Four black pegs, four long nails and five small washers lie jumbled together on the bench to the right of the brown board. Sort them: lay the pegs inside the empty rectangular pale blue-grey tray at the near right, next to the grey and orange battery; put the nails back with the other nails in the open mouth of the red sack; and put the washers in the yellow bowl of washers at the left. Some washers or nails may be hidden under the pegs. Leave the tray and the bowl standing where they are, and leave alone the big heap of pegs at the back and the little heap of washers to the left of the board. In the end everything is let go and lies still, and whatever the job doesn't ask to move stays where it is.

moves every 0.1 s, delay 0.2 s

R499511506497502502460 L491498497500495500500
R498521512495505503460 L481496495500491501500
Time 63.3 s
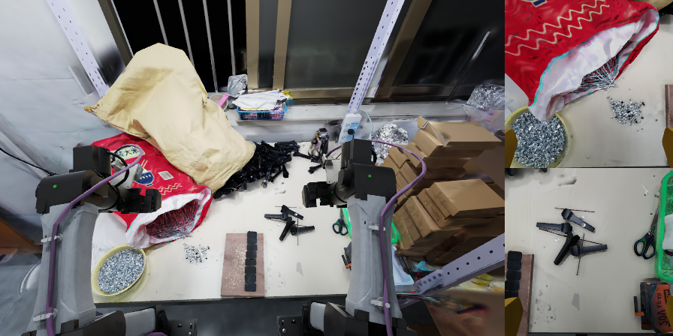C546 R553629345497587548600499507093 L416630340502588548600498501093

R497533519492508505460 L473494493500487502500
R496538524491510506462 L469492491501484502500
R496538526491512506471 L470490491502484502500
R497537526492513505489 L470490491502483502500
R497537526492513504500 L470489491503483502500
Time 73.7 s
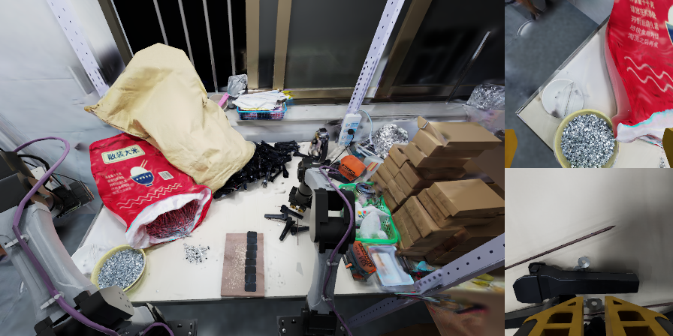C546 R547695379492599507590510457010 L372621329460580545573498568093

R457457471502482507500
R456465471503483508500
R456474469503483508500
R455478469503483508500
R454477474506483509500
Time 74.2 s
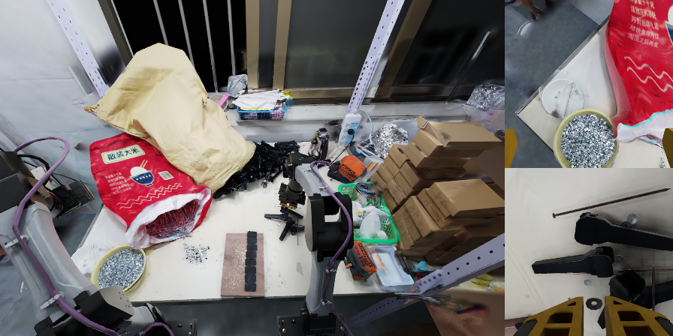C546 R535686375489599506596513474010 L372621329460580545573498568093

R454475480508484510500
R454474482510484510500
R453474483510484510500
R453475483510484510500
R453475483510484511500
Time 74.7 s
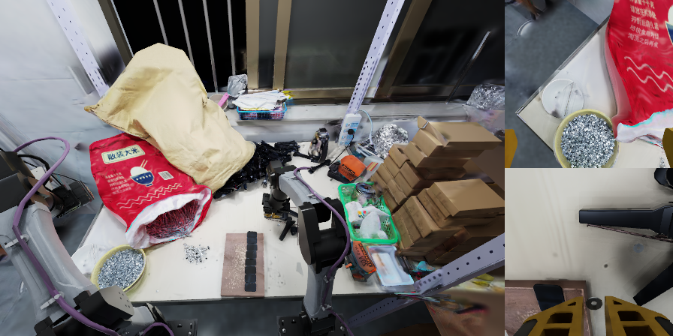C546 R516687364483599502598517495010 L372621329460580545573498568093

R454475483510484511500
R454475483510484511500
R453474484511484511500
R453474483511484511500
R454474483510484511500
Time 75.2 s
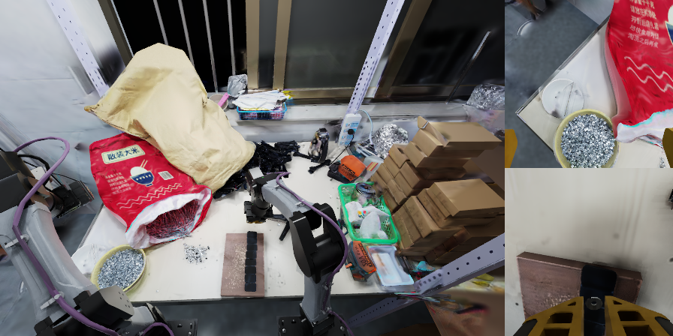C546 R498687358478597505597521515010 L372621329460580545573498568093

R454474484510485512500
R454474484510485512500
R454475483510485512500
R453474483511484512500
R453475484511484511500
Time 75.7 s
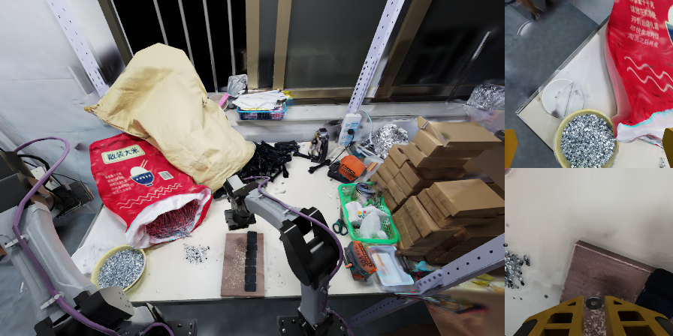C546 R481687351472596507591524534010 L372621329460580545573498568093

R453476484511485511500
R454477485511485510500
R453478487511485510500
R453479490511485509500
R451480492511485509500
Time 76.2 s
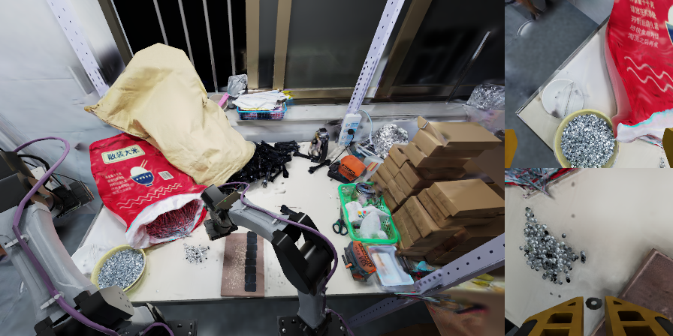C546 R463685343464593509581527553010 L372621329460580545573498568093

R449478493513486510500
R449477493514486510500
R449476493514486510500
R448475494514486510500
R449475495514486510500
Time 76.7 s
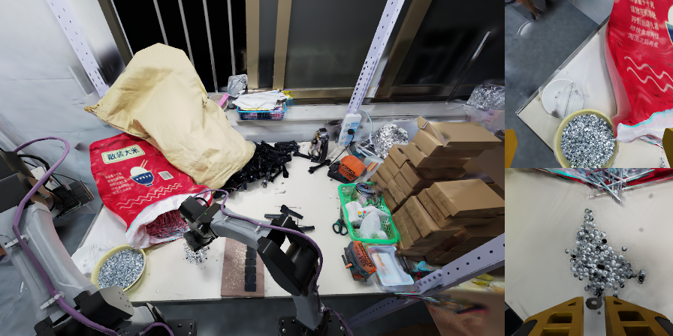C546 R446686336458590509568525568010 L372621329460580545573498568093

R449475494514486510500
R449475493515486510500
R449475492515486510500
R448475492515486510500
R448474492515486510500
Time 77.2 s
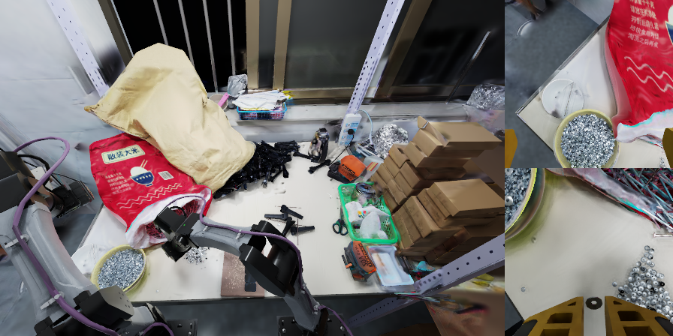C546 R430686330453588510556521580010 L372621329460580545573498568093

R448474492514487510500
R449474491515487510500
R449475491515487510500
R449476491515487510500
R451483491514488509500
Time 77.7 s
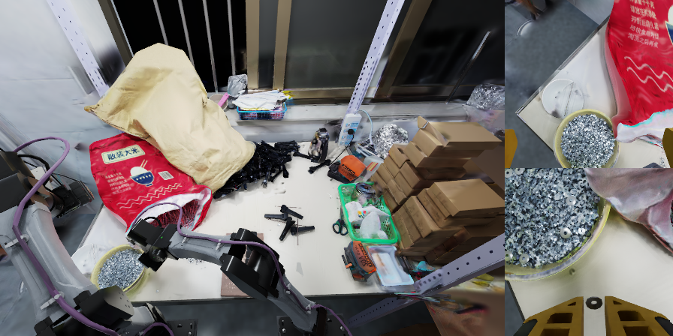C546 R410686324447584513539511591010 L372621329460580545573498568093

R456488493512490509500
R462492495510492508500
R468490498509494508500
R473487501507496508500
R477484502506497508500
